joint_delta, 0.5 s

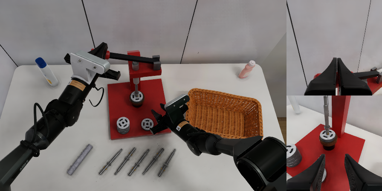R joints 31 107 -38 -3 -38 -2, 372 -62 121, 73 52 -45, 58 -81 0, 35. L joints -27 87 -62 -4 -21 4, 442 110 404, 92 -40 2, -40 -92 0, 0. Camera 6 5 927, 47 -1 -88, -2 -100 0

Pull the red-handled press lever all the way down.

R500500500500500500499 L527525593510433486500
